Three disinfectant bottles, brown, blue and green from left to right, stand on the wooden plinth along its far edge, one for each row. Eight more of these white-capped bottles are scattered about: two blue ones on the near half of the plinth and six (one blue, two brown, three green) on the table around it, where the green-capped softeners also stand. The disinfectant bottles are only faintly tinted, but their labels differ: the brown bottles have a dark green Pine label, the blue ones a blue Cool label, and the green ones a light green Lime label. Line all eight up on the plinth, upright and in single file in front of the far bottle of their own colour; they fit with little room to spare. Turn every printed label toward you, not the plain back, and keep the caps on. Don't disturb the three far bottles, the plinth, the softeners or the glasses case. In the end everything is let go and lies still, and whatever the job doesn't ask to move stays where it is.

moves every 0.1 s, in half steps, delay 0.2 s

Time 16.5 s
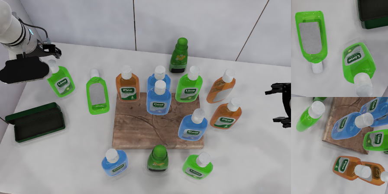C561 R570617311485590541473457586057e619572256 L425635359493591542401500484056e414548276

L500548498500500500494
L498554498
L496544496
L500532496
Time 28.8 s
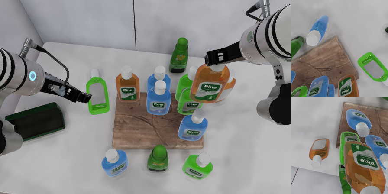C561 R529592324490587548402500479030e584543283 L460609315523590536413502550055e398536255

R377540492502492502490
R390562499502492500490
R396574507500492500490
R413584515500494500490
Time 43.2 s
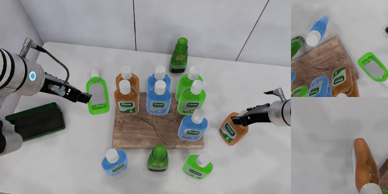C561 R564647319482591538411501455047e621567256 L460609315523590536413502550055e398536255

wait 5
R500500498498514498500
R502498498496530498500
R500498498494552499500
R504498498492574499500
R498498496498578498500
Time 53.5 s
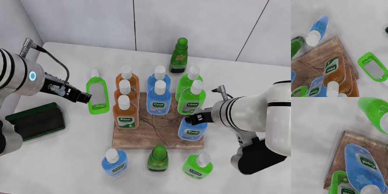C561 R532639314485591539406500465033e596567278 L460609315523590536413502550055e398536255

R500500500500500500472
R500500500500500500472
R500500500500500500472
hold
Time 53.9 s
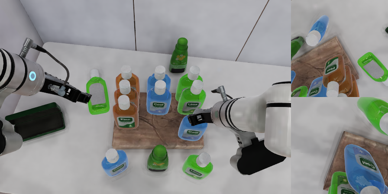C561 R532639314485591539406500465029e596567278 L460609315523590536413502550055e398536255

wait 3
R500482500
R500462500
R489440507
R481432508502496500490
R453446512502492500490
R431464516502490500490
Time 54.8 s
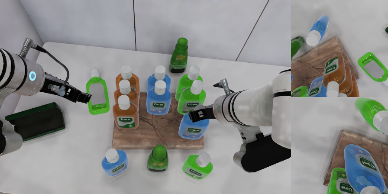C561 R530629314484591538407499464029e593563280 L460609315523590536413502550055e398536255

R407488514502486502490
R401508516502486502490
R423530516500488500490
R445540519500492500490
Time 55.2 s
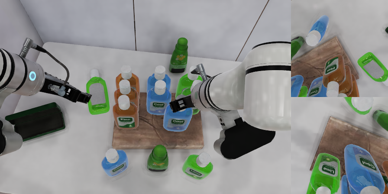C561 R515627318482591538410500457029e582560284 L460609315523590536413502550055e398536255

R473538514
R485528509
R495514506
R498502504
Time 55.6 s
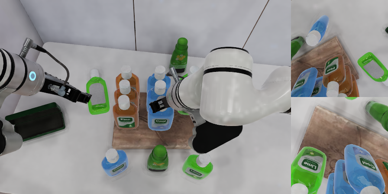C561 R508635321481591537411500454029e575563284 L460609315523590536413502550055e398536255

R496496502
R496496502
R496496502
R496498502
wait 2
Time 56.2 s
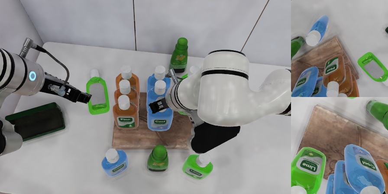C561 R508635321481591537411500454029e575564284 L460609315523590536413502550055e398536255

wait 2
R501508512
R500516522
R501520514
R500520502
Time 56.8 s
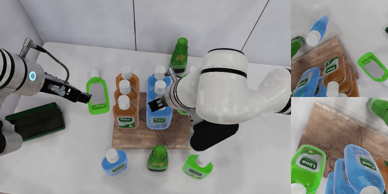C561 R507636323481591537411500454029e575564284 L460609315523590536413502550056e398536255

R502514498500500500519
R502506500500500500519
R502504498500500500515
R504504498
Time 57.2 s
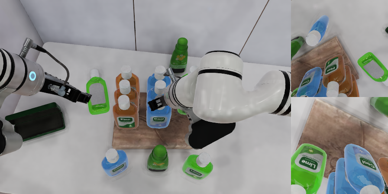C561 R507638324480590538411500454044e574566284 L460609315523590536413502550056e398536255

R504504496
R506506496
R504504498
hold
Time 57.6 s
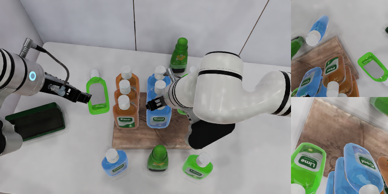C561 R507639324480590538411500454046e575566284 L460609315523590536413502550056e398536255

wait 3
R500478500 L511512487500496502500
R500456500 L522522472498492502500
R514430499498504500500 L540540449489480507500
R534420493496508498500 L551552434479464512500
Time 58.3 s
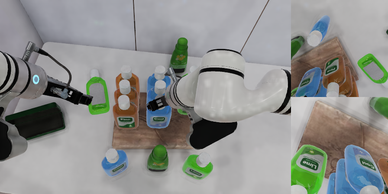C561 R507635324481591538411500454046e576563284 L462611312521591536411502546056e401537260

R571418488492518495510 L558560429477462512500
R601422480487526493510 L552566429477460510500
R619434478485528493506 L541566438481472508500
R622446474483530493500 L532564451486482505500
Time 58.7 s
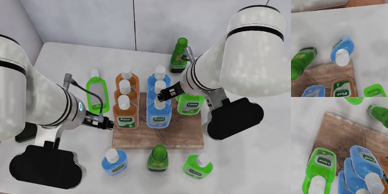C561 R521619320488594533406500466055e581554284 L472624297504597524401501513056e414541275

R630460471482530496500 L518550470494490502500
R628466469484528497500 L513536483e517540509
R614482472486524497500e568492468 L505518492e506526503
R596494476490518497500 L500506494
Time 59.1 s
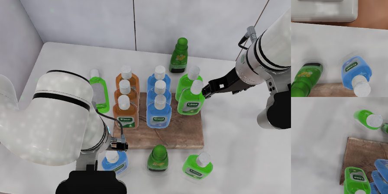C561 R546609314496597522401499486056e594547280 L477635291501598519400500504056e424549283

R569504482494510499500
R545508490
R520506494
R506502500
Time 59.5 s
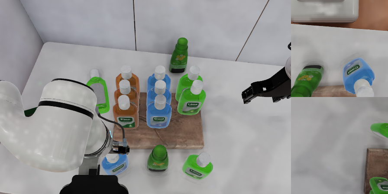C561 R561609310499598517400500494056e604547275 L477636290501598518400500504056e425551283

hold
hold
hold
L500516500498500500490
L500532500498500500490
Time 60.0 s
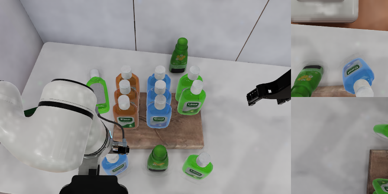C561 R562610310499598517400500494056e606547274 L477636290500598518400500504056e425552283

L502546498498500498494
L504552498
L502542498
L504528498
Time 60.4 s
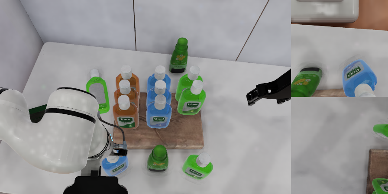C561 R562610310499598517400500494056e606547274 L476644290501598518400500505046e424556282

L502514500500500500460
L502506500500500500460
L502502500500500500468
L502502498500500500471
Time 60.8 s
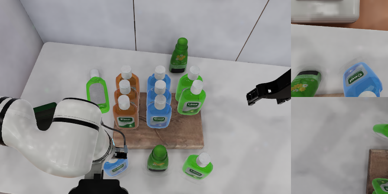C561 R562610310499598517400500494056e606547274 L476647290501598518400500505030e424559282

L502502498500500500471
L502502498500500500471
hold
hold
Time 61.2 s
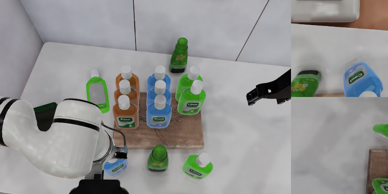C561 R562610310499598517400500494056e606547274 L476647290501598518400500504030e424559282

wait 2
L502482500
L502464500
L509438517500506500490
L516424529500512500490
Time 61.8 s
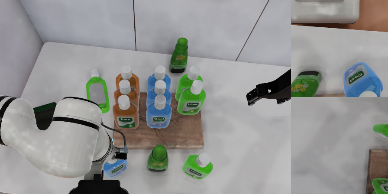C561 R562610310499598517400500494056e606547274 L477644290501599517400500504030e425556282

L539428557502522500490
L556438572502532500490
L577454576502536498490
L590472567500538498490
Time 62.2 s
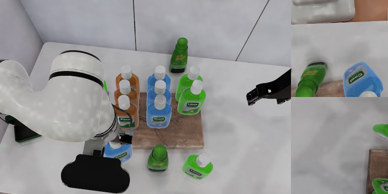C561 R562610310499598517400500494056e606547274 L483630300503598517402499522030e430549285

L592492541500534498490e576514522
L588504517500530498490e572520516
L570526496498524500490
L555538491500518500490
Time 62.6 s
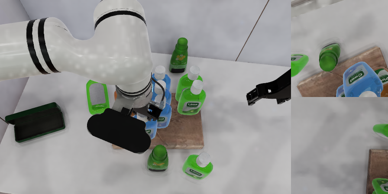C561 R562610310499598517400500494056e606547274 L501628310508599515412500547030e442548288

L532538493500512500490
L516530503
L506516505
L504506502
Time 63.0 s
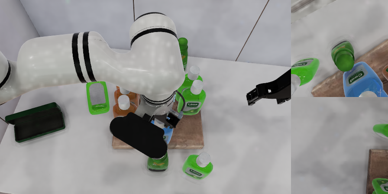C561 R562610310499598517400500494056e606547274 L508635309509599515416499554030e449552289

L504500502
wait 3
L503508512
L502516524
L501518518
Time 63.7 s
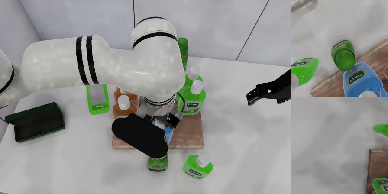C561 R562610310499598517400500494056e606547274 L508636310509599515416499555030e449554289

L500518504
L502512498500500498518
L500504500500500498518
L500502500500500500515
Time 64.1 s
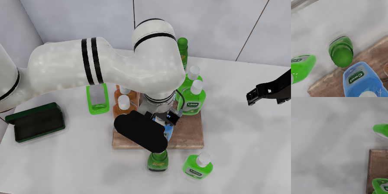C561 R562610310499598517400500494056e606547274 L509639312509598515416500555031e450555289

hold
hold
hold
hold
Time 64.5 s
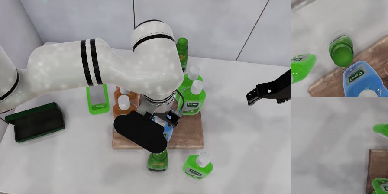C561 R562610310499598517400500494056e605548275 L509639312509598515416500555047e449555289

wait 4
R485510487 L498480498
R470520474 L498460500
R442540453 L492436503
R421554438 L480424502
R410566429 L444422505500500500509
R412568431 L416424505500500500509
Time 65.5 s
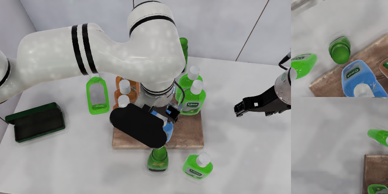C561 R552617301499598518400500496056e600552277 L506628312509598515416500554047e445549289

R427566444 L392436507500498500505
R442562455 L386444505
R463548471 L378456506
R476536482 L380464508e410496451
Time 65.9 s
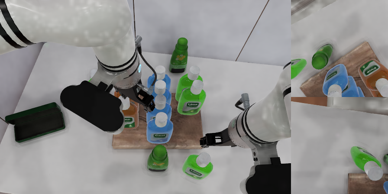C561 R538631290499598518400500496056e589559282 L487614313510598515417500555055e431542284

R489518493 L394480507e426504456
R496506494 L410492503
L438500501
L460506501
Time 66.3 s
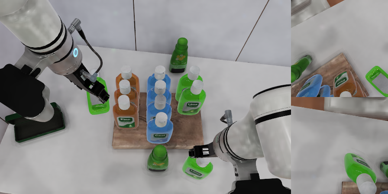C561 R535635288499598518400500494056e585563283 L465609314509598515417500555055e416540276

L484504501
L496500500
hold
hold
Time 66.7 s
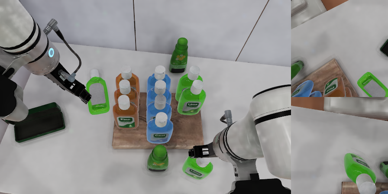C561 R535635288499598517400500494056e585563283 L460610315509599514416500554055e411540273

R500516498500502500490
R500534498500502500490
R500546496498500500494
R500550498
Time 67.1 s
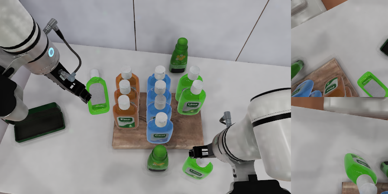C561 R535639288499598518400500495048e586565282 L460609315509598515416500554055e411540273

R500540498
R500528498
R500514500500500500460
R500504500500500500460
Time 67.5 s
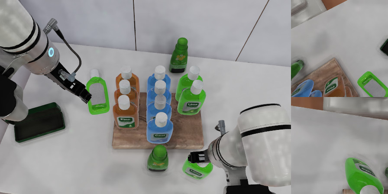C561 R535647287499599517400500495047e586570281 L460609315509598515416500554055e411540273

R498500500500500500468
R500500500500500500472
R500500500500500500472
R500500500500500500472
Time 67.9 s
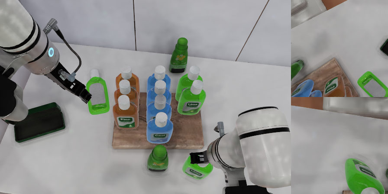C561 R535648287499598517400500495029e586570281 L460609315509598515416500554055e411540273

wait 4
R500480500
R500460502
R500436520502492500490
R501422536502486500490
R502428572502476500490
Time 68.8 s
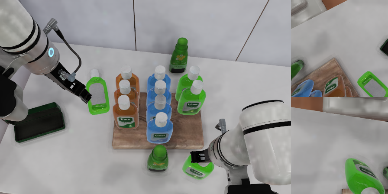C561 R534640288498599516400500492029e587566281 L460609315509598515416500554055e411540273

R502438596502464500490
R497462609502464500490
R489484607500464502490
R487512585500472502490
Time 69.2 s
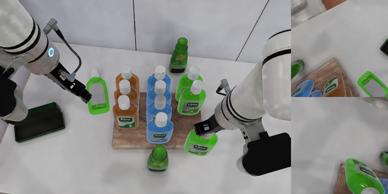C561 R534629306495599516406500467029e588558283 L460609315509598515416500554055e411540273

R487530563500482502490
R491536533500490500490
R494528519
R494516504
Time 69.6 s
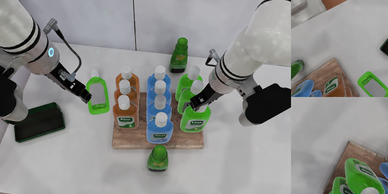C561 R533633320492599515412500453029e585558283 L460609315509598515416500554055e411540273

R498504504
hold
hold
hold
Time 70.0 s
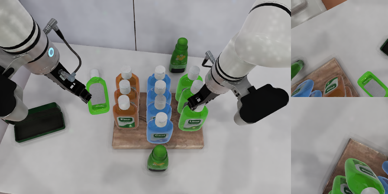C561 R532636321492599514412500453029e584560284 L460609315509598515416500554055e411540273

hold
R499506512
R500516522502500500490
R499518516
R496516504
R500510500500500500519
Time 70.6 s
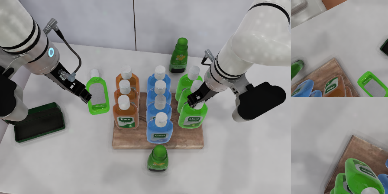C561 R532638324492598516412501453029e583560284 L460609315509598515416500554055e411540273

R502504498500500500519
R500502500500500500516
hold
hold
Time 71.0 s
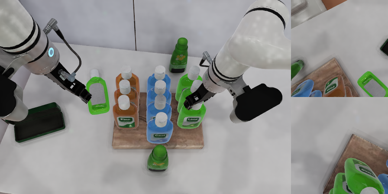C561 R532639324492598516412500453047e583561284 L460609315509598515416500554055e411541273

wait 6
R502480498 L497516514498508500505
R502460498 L495530531496514502505
R508432499504502502500 L492548547491538509500
R518414497506502503500 L493558557485564513500
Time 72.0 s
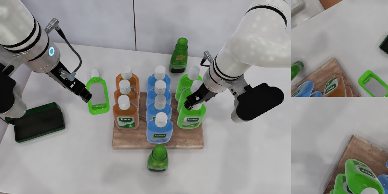C561 R532636323492599515412500453047e585559283 L459612318509599513419500559059e414542275

R547408488515506507509 L492560553486572519500
R570408478523510510509 L496556548486576523500
R596426468525510510505 L498550546490578525500
R601438465525512512500 L497548542494578527500
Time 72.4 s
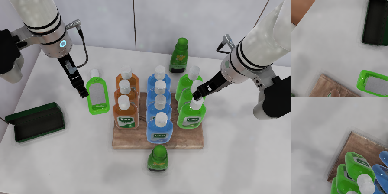C561 R539617320487596526411500455055e596552278 L456625330499600500464500593059e428547284

R596464466521512508500 L498546544500580528500
R584482469517510507500 L498544544504580528500
R558500477508506503500 L496544547508580525500
R543510484504504500500e531518457 L494546547510580525500
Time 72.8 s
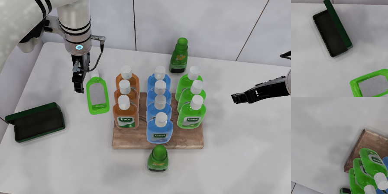C561 R556608313482589542408500460056e617550264 L455634339480598506525500597059e443551289

R517504493e514516481 L492552547514578523500
R508504497 L494554549516578519500
L490558551517574517500
L488562553521572512500e440548473
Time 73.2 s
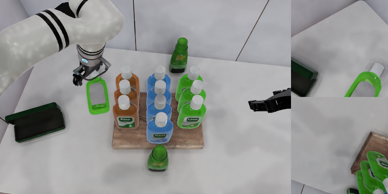C561 R562609310482588543408500462056e623552257 L455645350475592530576500565059e439557287

L492564545517558509500e452552474
L489566539512540505500
L498552530508524501500
L495540516502508500500
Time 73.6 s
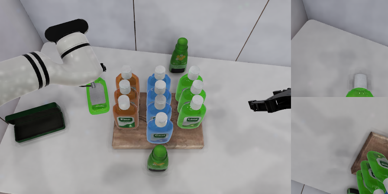C561 R562609311482588543408500462056e623552257 L454657360487585550597500525059e431565283

L501518508
L500506500
hold
hold
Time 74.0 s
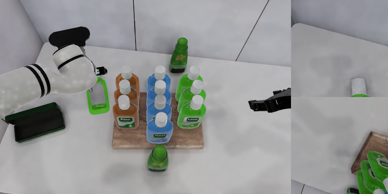C561 R562609311482588544408500462056e623552257 L453662362489585551598500522059e432570282

L499518506506500501500
L497534510510500503500
L495556514517502507500
L494566525527502508500
L498564520523502506500
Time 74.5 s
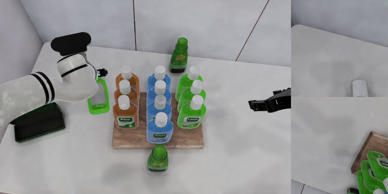C561 R562609311482588544408500462056e623552257 L452668366487580559597500523059e434575281

L500550520514504505500
L500532520506502503500
L499524516
L507510491496500498500
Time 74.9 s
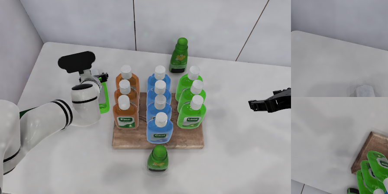C561 R562609311482588544408500462056e623552257 L450679370484572568597501522059e440585277

L507504463490500495500
L493502444482500496500
L485502435476498496500
L484504433471498494500
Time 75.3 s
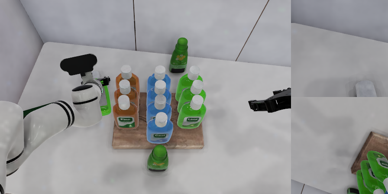C561 R562609311482588544408500462056e623552257 L452680364487577562598500521060e439584277

L486504433471498494500
L488504431473496494500
L490504431471496494500
L488504433471498494500e478472504
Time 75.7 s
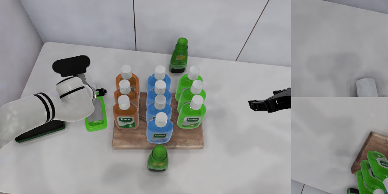C561 R562609311482588544408500462056e623552257 L450681350490589545598500521060e430578278

L490502433473498492500
L492500447478498496500
L493502460484498497500
L493496491488498497500
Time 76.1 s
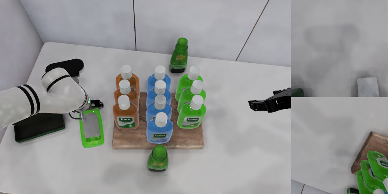C561 R562609311482588544408500462056e623552257 L449682337494596527598500521061e427573278

L493490515490498499500
L496482520
L505480512
L498488504
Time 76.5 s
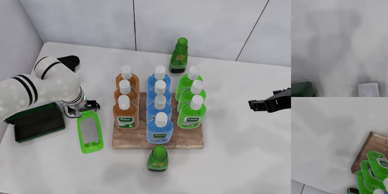C561 R562609311482588544408500462056e623552257 L448680337495598521598500522061e428572279

L498494502
hold
hold
hold
